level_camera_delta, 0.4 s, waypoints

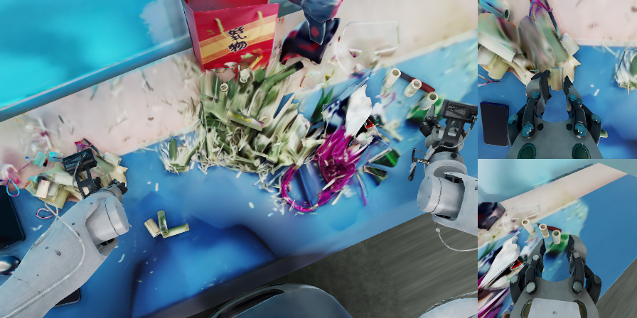R 482 1024 368, 20 34 92, 98 0 -21, 44. L -320 1104 200, -20 87 46, 92 0 40, 24. Camera 1148, 0 97 24, 100 0 0

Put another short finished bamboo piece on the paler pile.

R500500501500499500501 L498507501500500500476
